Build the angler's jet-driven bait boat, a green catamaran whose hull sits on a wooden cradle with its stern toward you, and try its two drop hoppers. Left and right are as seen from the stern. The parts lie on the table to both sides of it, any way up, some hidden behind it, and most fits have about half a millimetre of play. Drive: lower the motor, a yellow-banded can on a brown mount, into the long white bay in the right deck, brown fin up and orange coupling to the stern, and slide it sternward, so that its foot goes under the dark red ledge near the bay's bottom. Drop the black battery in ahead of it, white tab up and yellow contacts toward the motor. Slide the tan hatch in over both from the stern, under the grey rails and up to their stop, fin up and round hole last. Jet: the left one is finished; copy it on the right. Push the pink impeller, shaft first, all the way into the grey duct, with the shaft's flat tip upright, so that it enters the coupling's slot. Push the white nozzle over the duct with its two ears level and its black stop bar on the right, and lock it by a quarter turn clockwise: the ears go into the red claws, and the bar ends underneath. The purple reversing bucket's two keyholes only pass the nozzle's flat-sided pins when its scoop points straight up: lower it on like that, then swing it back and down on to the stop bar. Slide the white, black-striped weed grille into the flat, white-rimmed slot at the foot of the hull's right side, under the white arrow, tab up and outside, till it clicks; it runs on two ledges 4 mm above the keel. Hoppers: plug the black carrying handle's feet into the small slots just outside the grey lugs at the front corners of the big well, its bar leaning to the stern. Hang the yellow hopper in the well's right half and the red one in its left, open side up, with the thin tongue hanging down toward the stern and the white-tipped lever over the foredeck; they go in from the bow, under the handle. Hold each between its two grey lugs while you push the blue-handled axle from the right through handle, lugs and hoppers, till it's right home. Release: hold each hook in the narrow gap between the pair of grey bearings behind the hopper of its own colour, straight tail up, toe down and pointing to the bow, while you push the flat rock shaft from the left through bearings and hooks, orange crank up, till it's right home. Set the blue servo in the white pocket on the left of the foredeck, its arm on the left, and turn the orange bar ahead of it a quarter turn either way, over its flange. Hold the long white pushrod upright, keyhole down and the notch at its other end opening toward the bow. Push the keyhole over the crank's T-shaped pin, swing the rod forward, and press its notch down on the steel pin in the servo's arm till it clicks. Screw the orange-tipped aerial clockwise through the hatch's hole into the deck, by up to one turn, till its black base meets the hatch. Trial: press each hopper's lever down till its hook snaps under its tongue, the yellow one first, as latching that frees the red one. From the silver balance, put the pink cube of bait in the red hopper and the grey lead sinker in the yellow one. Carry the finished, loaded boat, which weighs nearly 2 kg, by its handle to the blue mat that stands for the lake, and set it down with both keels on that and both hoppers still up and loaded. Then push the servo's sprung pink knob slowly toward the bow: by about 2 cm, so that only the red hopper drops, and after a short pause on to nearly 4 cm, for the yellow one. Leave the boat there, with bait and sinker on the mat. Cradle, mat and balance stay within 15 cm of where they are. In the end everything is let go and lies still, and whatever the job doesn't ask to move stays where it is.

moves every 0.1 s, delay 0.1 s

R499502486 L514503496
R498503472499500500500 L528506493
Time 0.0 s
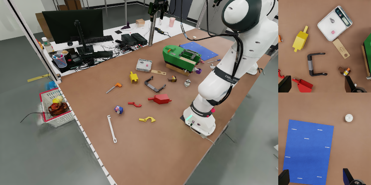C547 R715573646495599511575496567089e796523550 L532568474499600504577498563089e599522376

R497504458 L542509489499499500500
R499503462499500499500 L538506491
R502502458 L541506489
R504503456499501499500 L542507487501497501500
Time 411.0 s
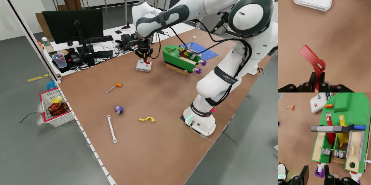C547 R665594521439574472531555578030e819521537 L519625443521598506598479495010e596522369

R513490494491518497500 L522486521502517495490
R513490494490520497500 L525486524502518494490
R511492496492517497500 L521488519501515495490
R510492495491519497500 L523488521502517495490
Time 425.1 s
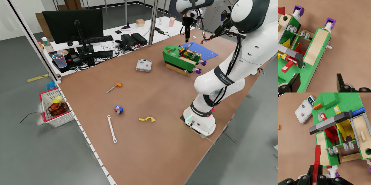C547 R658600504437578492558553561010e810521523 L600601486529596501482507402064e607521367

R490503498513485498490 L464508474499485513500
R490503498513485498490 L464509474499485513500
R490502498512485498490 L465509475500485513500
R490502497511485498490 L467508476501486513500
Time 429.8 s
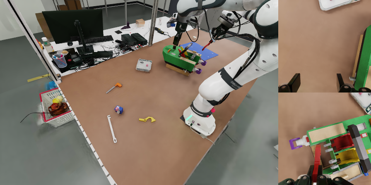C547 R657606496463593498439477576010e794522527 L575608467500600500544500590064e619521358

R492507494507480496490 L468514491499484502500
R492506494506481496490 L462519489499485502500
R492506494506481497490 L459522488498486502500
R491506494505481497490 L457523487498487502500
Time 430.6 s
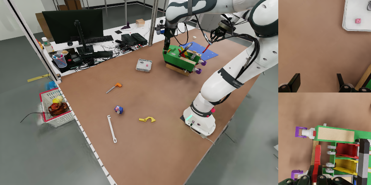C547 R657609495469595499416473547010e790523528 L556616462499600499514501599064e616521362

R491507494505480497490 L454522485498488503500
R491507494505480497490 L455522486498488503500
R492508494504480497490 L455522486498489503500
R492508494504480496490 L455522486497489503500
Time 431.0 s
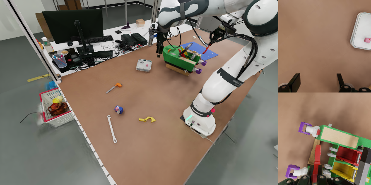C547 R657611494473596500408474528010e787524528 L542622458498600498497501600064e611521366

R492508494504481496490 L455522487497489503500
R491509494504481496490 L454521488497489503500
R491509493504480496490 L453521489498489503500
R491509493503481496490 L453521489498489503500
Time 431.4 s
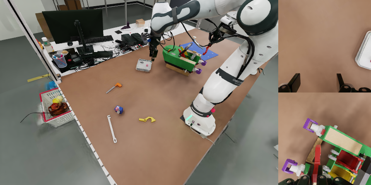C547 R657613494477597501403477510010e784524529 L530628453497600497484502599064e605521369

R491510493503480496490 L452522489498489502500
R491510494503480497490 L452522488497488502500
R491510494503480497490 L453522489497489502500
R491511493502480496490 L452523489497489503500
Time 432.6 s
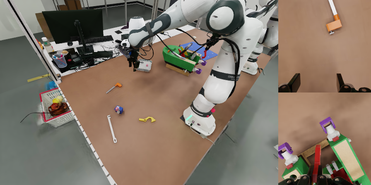C547 R655621494487599502410489458010e775528530 L494646442495600495446501584064e583527380

R490516493501480496490 L454529489497488504500
R490517494500480496490 L455531489497487504500
R489517494500480496490 L456531489497487504500
R489520495500480496490 L460536489497486504500
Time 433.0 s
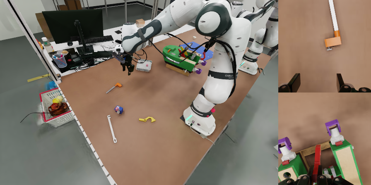C547 R654625494490599503420494440010e771530530 L482655439493600494432500573064e574533384

R488522495500479495490 L463540489497485504500
R489521495500481496490e475515511 L469539490497487504500
R487525496499484496490e474516511 L478528494497492503500
R486527497498487497490 L485516497497497503500
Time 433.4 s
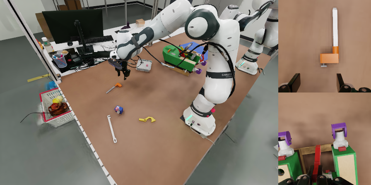C547 R653631494494600505433499426010e767532531 L473666435493599492421499561064e566538388

R486527499497490498490 L491505500497500502500
R486524498497492498490 L493500500498501502500
R487517496497494499490 L495499498497502502500
R485512496496495501490 L496500497497502502500
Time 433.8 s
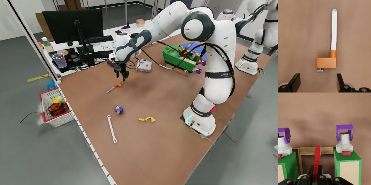C547 R651638496497600505439503421010e762535533 L471668436492599492419498559064e564540389

R484508497496496501490 L497501497497502501500
R484507498496497501490 L498501498
R483507499496498502490 L498501499
R483508500497498501490 L499501498
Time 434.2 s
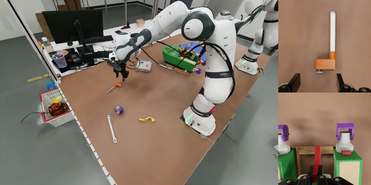C547 R650640496498600505440503420010e760537534 L470668435491599490420498560064e564540390

R483508500497498501490
R485507499497498501490
R488506498497498501490
R490505497497498501490
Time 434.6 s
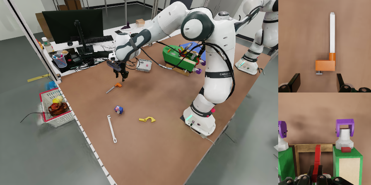C547 R647641498497600505440502420010e758539534 L470668435490599490420498560064e564541390

R491504496497498501490
R492503496497498501490
R492503496497498501490
R493503496497498501490
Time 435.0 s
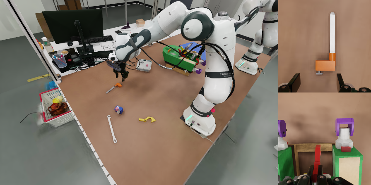C547 R647642498497600505441502419010e757539534 L470668435490599490420499560064e564541390

R494503496497499501490
R497502497
R499500497
R501499497
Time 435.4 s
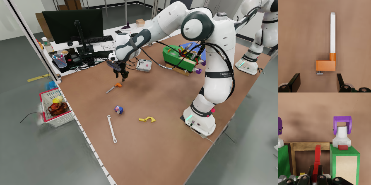C547 R645643497496600503442500419010e756540535 L470668435491599489420499560064e564541390

R502498498
R502499498
R502499499
hold
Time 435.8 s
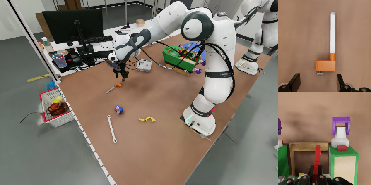C547 R645643497496600502442500418010e756540535 L470668435491599489420499560064e564541390

hold
hold
hold
hold
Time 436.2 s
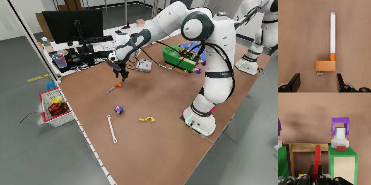C547 R645643496496600502442499419010e756540535 L470668435491599489420499560064e564541390

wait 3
R499500503 L497511502
R497500505 L493523503499501500500
R495500506 L491533503
R494500506 L488537504
R493500506 L486535505500502501500
R494501504 L486530504
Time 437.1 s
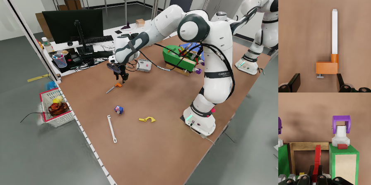C547 R644642498496600501442499419010e756540535 L470675435493599488420501560064e561544392

R495502502 L487524503
R496502501 L488520502
R497503501 L488516501
R497503500 L489514500
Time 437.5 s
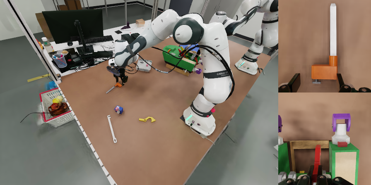C547 R643642498496600501442499419010e756540536 L469681435493599487420502561064e558548394

R498503500 L489514500
R499502500 L490514500
L490514500
L491512500
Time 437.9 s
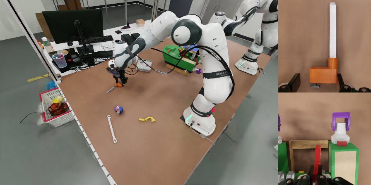C547 R643643498496600501442499419010e755541536 L468684435493599487420502561064e557549395

L491509501
L491507501
L492506501
L492506501
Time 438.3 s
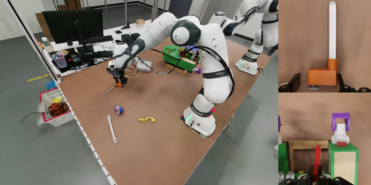C547 R643643498497600501442499419010e755541535 L468685435493599487420502561064e557550395

L492505501
L494505500
L496504501
L498502501
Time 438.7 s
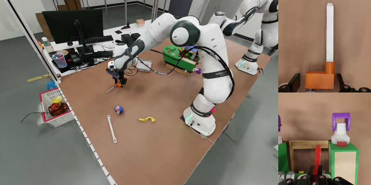C547 R643643498497600501442499419010e755541535 L466686435491599488421500561064e556551395

hold
L501499501
L501499501
hold
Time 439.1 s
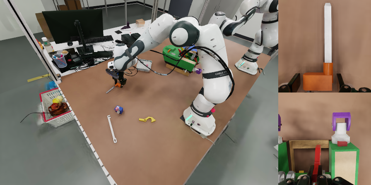C547 R643643498496600502442499419010e755541535 L466687435491599489421500561064e556551396

hold
hold
hold
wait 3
R498500502 L501499500499500499460
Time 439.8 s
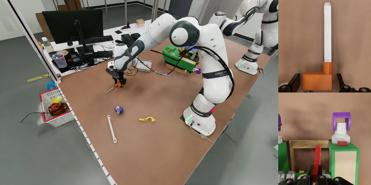C547 R643643498496600502442499419010e755541535 L466687435491599489421500562064e556551396

R496500503 L501499500499500499460
R493500505 L501499500499500499460
R490500507 L501499499499500499460
R491500506 L501500499499499499460
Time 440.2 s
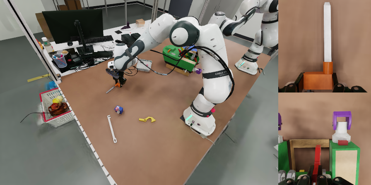C547 R642643499496600502442500419010e755541536 L466687435491599489421500562049e556551396

R489500506 L501499499499499499460
R487500508 L501499499499500500460
R485501509
R484501511
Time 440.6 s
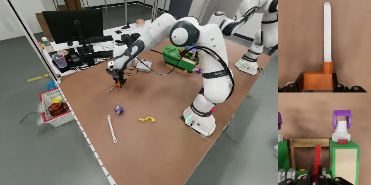C547 R642642500496600502442500419010e754542536 L466686435491599488421501562049e556551396

R485502510
R489503507
R492504505
R494504504
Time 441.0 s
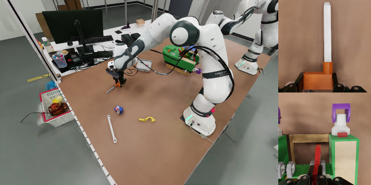C547 R639642502496600502441499419010e753543536 L466686435491599488421501562049e556551396

R495504503
R495504503
R495504503
R495503502
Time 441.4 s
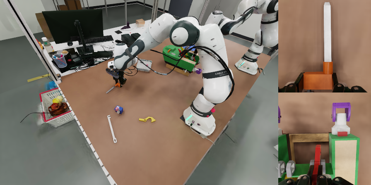C547 R638642502496600502441499419010e752543536 L466686435491599488421501562049e556551396

R496503502
R498501501
hold
hold
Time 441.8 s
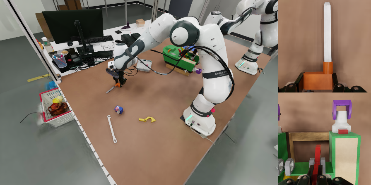C547 R637643503497600502442500419010e751545536 L466686435491599488421501562049e556551396

R501499499
R501499499
R501499499
R501499499
R501499499
R501499499
R501499499
R501499499 L500486500
L500471500
L514467503497505498490
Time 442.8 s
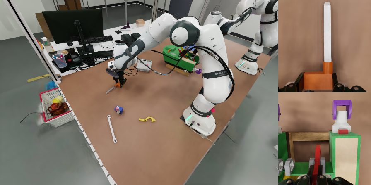C547 R637643503497600502442500419010e751545536 L466686435491599488421500562049e557551396

L530467505494511495490
L533476506494512495490
L540482505493515494490
L544485501492518493490
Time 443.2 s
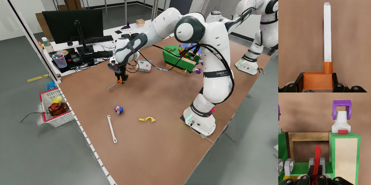C547 R637643502497600502442500419010e751545536 L472678437492598483425506566049e561547396

L538488498492516494490
L540485497492518494490
L543484496491520493490
L536485495492517494490
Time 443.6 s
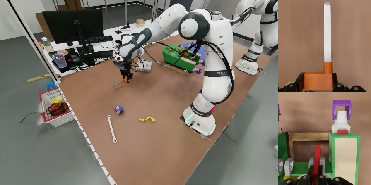C547 R637643502496600502442499419010e751545536 L483675438494597475436516576049e566543397

L539484494491518494490
L542483493490520494490
L535486494493517495490
L538485493492518495490
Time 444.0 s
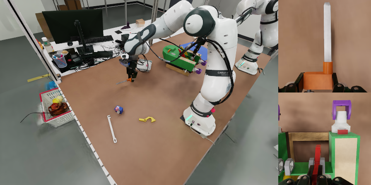C547 R637643502496600502442499419010e751545536 L493672437494594466450526583049e572539397

L541484490490521495490
L533486491492517495490
L536485491492518495490
L538484490491520495490
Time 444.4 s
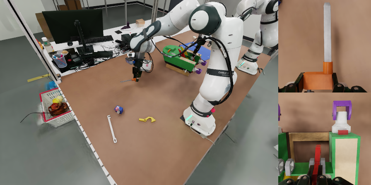C547 R637643502497600502442500419010e751544536 L503669436490591459464536586049e577536396

L541482486488523496490
L544481486487525496490
L544481486487526497490
L542481485487526497490
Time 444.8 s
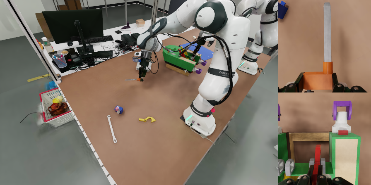C547 R637643502497600502442500419010e751544536 L513666432483585450482547587049e583532395

L539481484487526498490
L537481483487526498490
L534481484487526499490
L533482485487526500490
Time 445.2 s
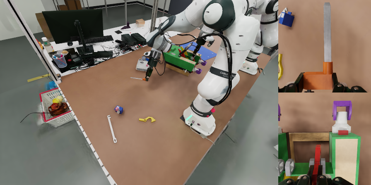C547 R637643502497600502442500419010e751544536 L524662429469578445502558581049e591529391

L530482487487526501490
L529482488487526501490
L527482490487526502490
L526482491487525502490
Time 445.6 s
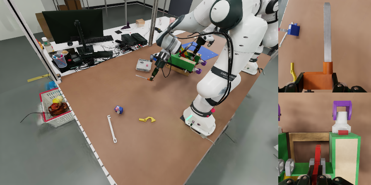C547 R637643502497600502442500419010e751544536 L532659426453569445518569571049e597526387

L525482493487525503490
L524482495487526504490
L523483498487526505490
L522483500488526505490
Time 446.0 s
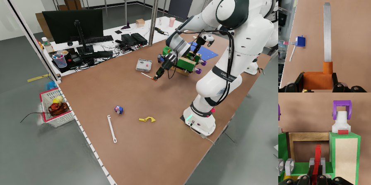C547 R637643503496600502442500419010e751544536 L538656425439561450528576558049e602524384

L522483503488526506490
L522483505489525507490
L523483508489525508490
L524484511490525509490
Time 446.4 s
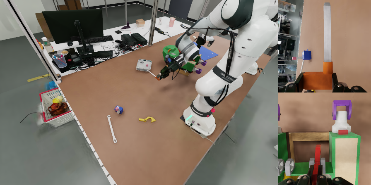C547 R637643503496600502442499419010e751544536 L545653426422550464536584540049e607523381

L525485514490525509490
L526485515491525510490
L528486517493525511490
L529486519494525511490
